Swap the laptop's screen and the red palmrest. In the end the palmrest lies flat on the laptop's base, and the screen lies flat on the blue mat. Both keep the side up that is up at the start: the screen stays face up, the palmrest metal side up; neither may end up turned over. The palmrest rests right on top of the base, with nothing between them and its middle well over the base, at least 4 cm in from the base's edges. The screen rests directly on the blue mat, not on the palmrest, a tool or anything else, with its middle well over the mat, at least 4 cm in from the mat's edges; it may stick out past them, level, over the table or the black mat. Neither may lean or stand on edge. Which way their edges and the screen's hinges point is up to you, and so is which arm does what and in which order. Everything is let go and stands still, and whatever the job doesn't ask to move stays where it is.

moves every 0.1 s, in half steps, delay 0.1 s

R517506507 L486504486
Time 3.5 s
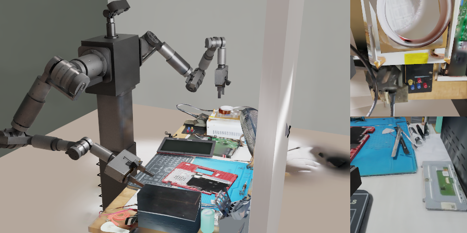C520 R475696594587539469466502406080e331669636 L566663781502600496468497405080e536644829

R532514512 L473512478502500499500
R571522528503502503500 L447520447501506497500e500504494
R603530538505502507500 L424526423499508498500e501506485
R625518547508502510500 L414530418501510496500
R630512549510504516500 L411530411501508496500
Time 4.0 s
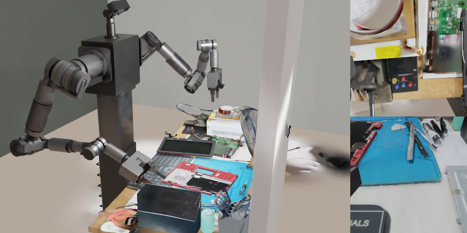C520 R490702600584544469466500406080e350678645 L555665767506600495464497407080e536645824

R635494552514506521500e711534591 L406532404501510496500e499508439
R638482555518506527500 L406530402501512496500e502498440
R640462552520506533500 L411530411502510495500
R640448552522508539500e756466498 L409528405501510496500
R638434553523508541500e752440461 L410528407499510496500
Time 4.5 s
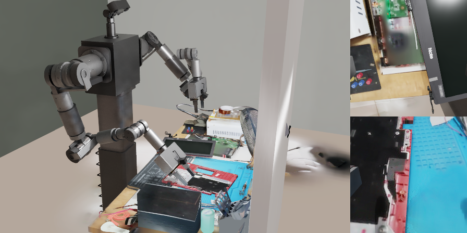C520 R521704613564572473460501408080e404681661 L531672742511599494456499410080e534648805

R634424542519504542500 L412528408499510496500
R630424543518504538500 L434522434501508497500
R626426544517504536500e685362434 L458516460
R591446534513502525500e624396430 L482510485e477518476
R560458508505502513500 L496508499e481518490
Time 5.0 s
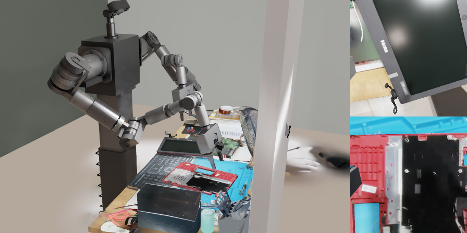C520 R551691625531594485455500411080e456658651 L515676724514599492450500414080e527651787

R527482503 L497508503
R508494504 L499506504
L502506506
R499500503 L502506506
R498500505 L501504504
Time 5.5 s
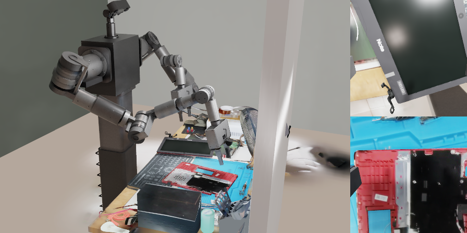C520 R556688625527595485454499411080e465650645 L514677724513599491450499414080e525653786

R498502505
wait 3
R508512499
R516526497
R529554492500498500500
R543578491e509496459
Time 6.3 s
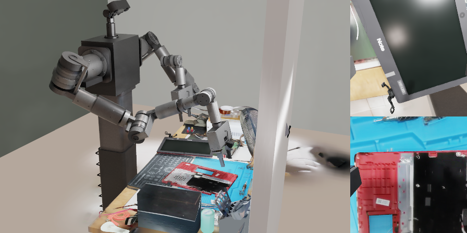C520 R559692625527595486454500411080e465649644 L514677724513599492450499413080e525653786

R545588490e517488452
R546586479496498501500
R533560486
R519536493
R508520497
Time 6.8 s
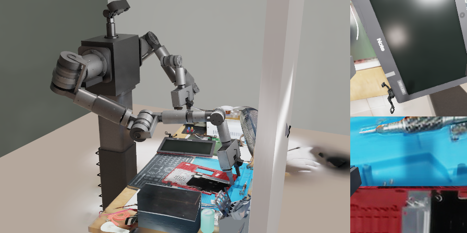C520 R569712623527595486456499410080e469646637 L514677724513599492450499413080e525653786

R496514501499498498500
R494514502
R492516503
R494510502499500498500
R494510502
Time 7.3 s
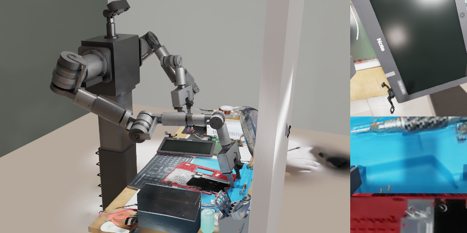C520 R569715623528595486456499410080e468647636 L514677724513599492450499413080e525653786

R496508501
Re497506491
Re499506490
hold
hold
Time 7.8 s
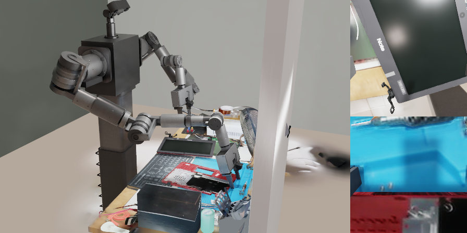C520 R569716624529595486456500410080e467649636 L514677724513599492450499413080e525653786

hold
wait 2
R496500501 L516504503502506493500
R492500501 L531508508504510486500
R474500509 L565514517508518474500
R456502520 L595520522512526462500
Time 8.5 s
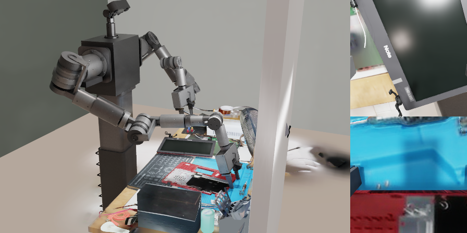C520 R567716623529595485456500410080e465651637 L520678725520598493445505417080e525654788

R441506530 L594528526513528459500e435576521
R434506536 L590530527515530459500
R431508537e441560508 L580530529515530459500
R428508536e442558499 L575526533515530459500e434570564
R428506530 L561526534515530459500
